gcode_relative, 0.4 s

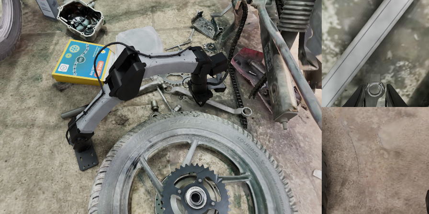R 277 -443 300, 47 1 -88, 1 -100 -1, 98. L 497 360 45, 14 -15 -98, -11 -98 13, 23. Camera 152 13 771, 22 46 -86, 91 -42 0

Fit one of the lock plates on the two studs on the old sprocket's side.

T2 G91 G1 X1.0 Y1.7 Z11.6 A0.1 B-1.2 C0.2 S18.0
